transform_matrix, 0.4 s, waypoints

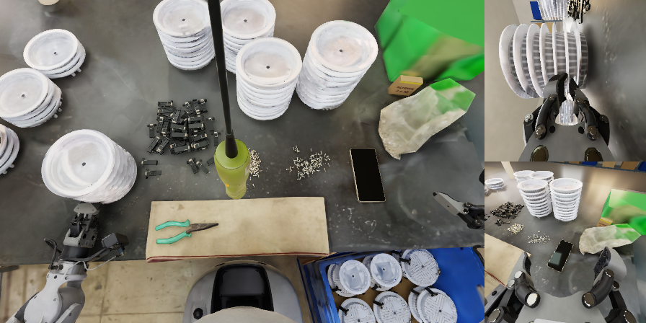R 352 -442 242, 89 37 -28, 39 -92 3, 121. L 358 403 49, 99 -14 -8, -8 1 -100, 4. Camera 246 -2 693, 32 -1 -95, -3 -100 0
right matrix: 0.241 0.392 0.888 0.352 0.138 -0.919 0.368 -0.442 0.961 0.034 -0.276 0.242; gripper: 0.121
left matrix: -0.140 -0.084 0.987 0.358 -0.990 0.013 -0.139 0.403 -0.001 -0.996 -0.085 0.049; gripper: 0.004

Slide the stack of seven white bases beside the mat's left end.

left matrix: -0.208 -0.087 0.974 0.283 -0.978 0.016 -0.207 0.398 0.002 -0.996 -0.088 0.047; gripper: 0.000
